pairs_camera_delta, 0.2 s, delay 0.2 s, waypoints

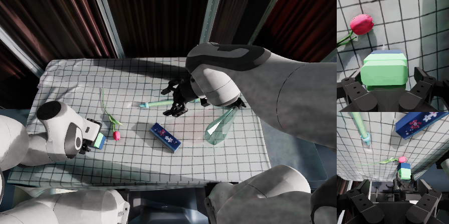R -16 -35 726, -75 34 57, 10 91 -41, 85. L -344 127 830, 1 41 91, -24 89 -39, 85. Camera 868, -1 -41 -91

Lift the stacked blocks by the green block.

R: position x=+0 y=+0 z=+0 rotation rx=-0.1 ry=+0.1 rz=+0.1 | L: position x=+1 y=-5 z=+3 rotation rx=-0.2 ry=+0.1 rz=-1.1
